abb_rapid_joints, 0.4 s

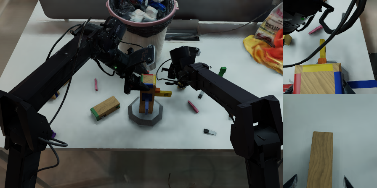R joints 22 132 108 -24 25 27, 580 -141 65, 68 -17 -71, -24 -97 1, 51. L joints -23 128 127 -67 39 59, 429 11 185, 2 -71 -71, -100 -2 0, 48. Camera -2 12 716, 58 2 -81, 6 -100 2
T_ROB_R: MoveAbsJ [21.6,132.2,107.8,-24.3,25.2,27.4], vmax, fine, tool0;
T_ROB_R: g_MoveTo 51.2;
T_ROB_L: MoveAbsJ [-23.4,127.8,127.5,-66.5,39.2,59.1], vmax, fine, tool0;
T_ROB_L: g_MoveTo 47.9;

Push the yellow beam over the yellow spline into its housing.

T_ROB_R: MoveAbsJ [20.8,135.5,109.4,-21.7,24.2,26.2], vmax, fine, tool0;
T_ROB_R: g_MoveTo 52.4;
T_ROB_L: g_MoveTo 33.8;
